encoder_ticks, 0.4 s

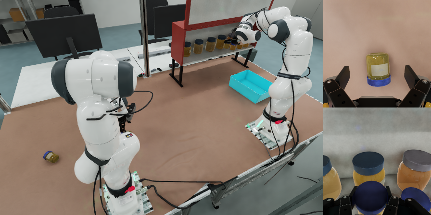R joints -5 19 -7 -103 127 173 -128, 754 -726 320, 89 -9 -45, -11 -99 -1, 55. L joints 15 -8 -34 -160 -30 147 131, 332 390 94, -11 -16 -98, -83 56 0, 88. Camera -399 491 950, 66 -31 -69, -42 -91 1
1986,2261,1966,878,3488,4011,597,55,2222,1961,1660,228,1708,3725,3541,88

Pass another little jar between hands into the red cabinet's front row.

1978,2267,1977,885,3449,4033,634,15,2222,1961,1660,228,1708,3725,3541,88
